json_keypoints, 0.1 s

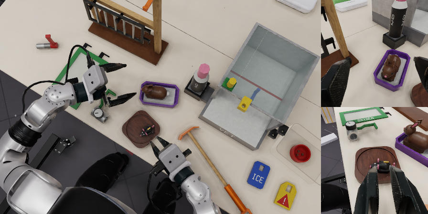R 220 22 69, 33 88 -35, 94 -35 1, 16. L 312 167 117, 77 -59 -25, -61 -79 -1, 76. Camera 145 -36 849, 20 12 -97, 52 -85 0
{"right": {"points": [180.2, -83.2, 110.7, 202.9, 28.5, 69.1, 236.2, 16.2, 69.4]}, "left": {"points": [219.6, 238.5, 146.6, 282.0, 129.3, 116.4, 341.1, 205.5, 117.1]}}

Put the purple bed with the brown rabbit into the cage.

{"right": {"points": [181.5, -81.9, 151.6, 208.6, 28.1, 108.4, 240.5, 14.7, 108.2]}, "left": {"points": [219.0, 238.6, 146.7, 282.4, 129.8, 117.6, 340.8, 206.3, 117.7]}}
